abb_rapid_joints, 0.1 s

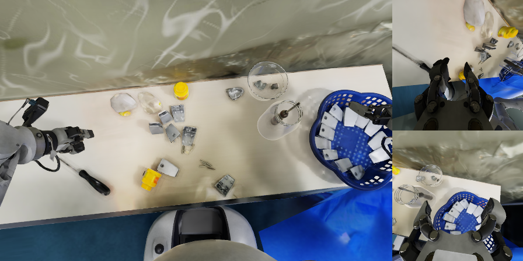R joints -94 -34 127 -117 -20 -9 67, 444 -425 229, 79 21 -58, 27 -96 1, 121. L joints 84 -19 -97 -115 -12 48 -72, 372 337 139, 27 -32 -91, 43 -81 41, 31. Camera 233 27 797, 22 -1 -97, -2 -100 0
T_ROB_R: MoveAbsJ [-94.1,-33.7,126.6,-117.2,-20.1,-8.6,67.0], vmax, fine, tool0;
T_ROB_R: g_MoveTo 120.6;
T_ROB_L: MoveAbsJ [84.1,-18.6,-97.1,-114.7,-11.6,48.5,-71.9], vmax, fine, tool0;
T_ROB_L: g_MoveTo 31.4;

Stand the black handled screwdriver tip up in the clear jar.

T_ROB_L: MoveAbsJ [90.3,-13.0,-100.6,-110.1,-13.8,55.0,-73.2], vmax, fine, tool0;
T_ROB_L: g_MoveTo 32.3;
